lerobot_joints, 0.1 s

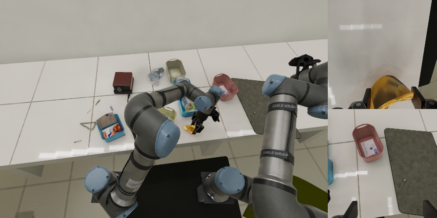R joints -111 -68 -106 -71 99 -20, 371 -542 408, 46 0 -89, 0 -100 0, 88. L joints -133 -128 -80 -88 91 44, 335 -189 34, -32 30 -90, -95 -10 30, 59. Camera -159 9 1040, 54 -1 -84, 0 -100 1
{"right_j1.pos": -111.5, "right_j2.pos": -67.8, "right_j3.pos": -105.6, "right_j4.pos": -71.2, "right_j5.pos": 99.4, "right_j6.pos": -19.5, "right_grip.pos": 100, "left_j1.pos": -132.7, "left_j2.pos": -127.5, "left_j3.pos": -80.1, "left_j4.pos": -88.4, "left_j5.pos": 90.7, "left_j6.pos": 43.9, "left_grip.pos": 67}

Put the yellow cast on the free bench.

{"right_j1.pos": -111.5, "right_j2.pos": -67.8, "right_j3.pos": -105.6, "right_j4.pos": -71.2, "right_j5.pos": 99.4, "right_j6.pos": -19.5, "right_grip.pos": 100, "left_j1.pos": -132.7, "left_j2.pos": -128.1, "left_j3.pos": -80.5, "left_j4.pos": -87.6, "left_j5.pos": 90.6, "left_j6.pos": 44.0, "left_grip.pos": 83}
